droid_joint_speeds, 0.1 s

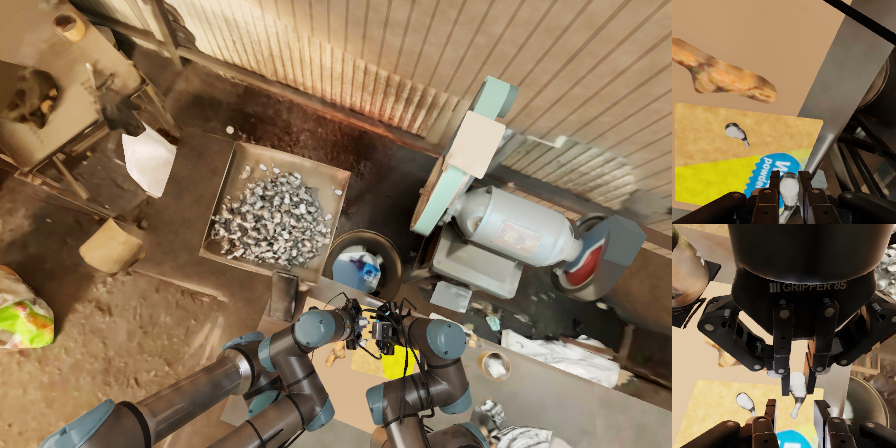R joints -51 -74 -139 -46 112 -247, 297 18 131, -11 39 -91, 95 31 2, 35. L joints 51 -120 152 -143 -101 27, 289 51 114, 16 -37 -91, 93 37 1, 18. Camera 301 143 1234, 20 7 -98, 38 -92 1

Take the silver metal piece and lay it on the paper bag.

[0.00, 0.00, 0.00, 0.00, 0.00, 0.00, 0.61, 0.00, 0.01, -0.01, 0.00, 0.00, 0.00, 1.00]
